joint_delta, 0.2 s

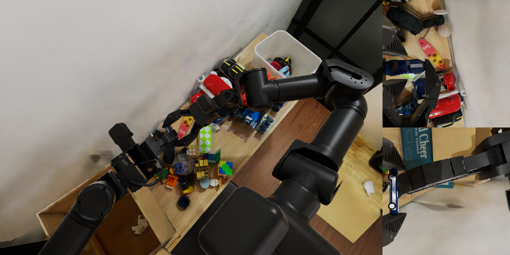R joints 22 -89 -17 -136 -71 16 25, 400 -104 224, 32 83 -45, 94 -33 7, 71. L joints 75 139 86 -117 169 20 45, 388 -98 249, 14 -63 -76, -31 -76 57, 38. Camera 168 32 966, 25 -27 -93, -74 -67 0

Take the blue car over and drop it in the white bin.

R500500500500500500500478 L500499500500500501500507
